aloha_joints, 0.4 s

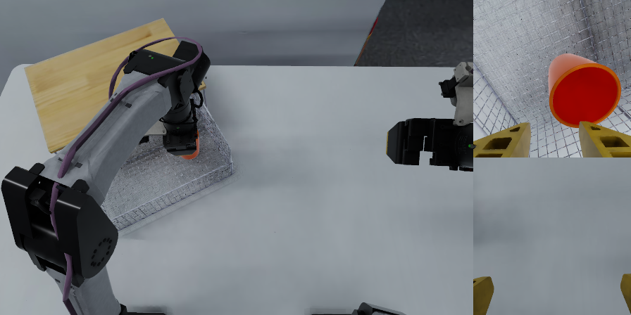R joints -14 77 99 -82 -6 -10, 278 -299 323, 50 -2 -87, -3 -100 0, 94. L joints -21 115 106 -77 -6 -118, 383 124 154, 12 7 -99, 98 12 13, 35. Camera 51 -1 730, 45 1 -90, 1 -100 -1
[-0.358, 2.004, 1.855, -1.336, -0.110, -2.054, 0.37, -0.236, 1.345, 1.725, -1.438, -0.102, -0.179, 1.00]

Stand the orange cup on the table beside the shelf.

[-0.343, 2.002, 1.649, -1.121, -0.105, -2.031, 0.38, -0.236, 1.345, 1.725, -1.438, -0.102, -0.179, 1.00]
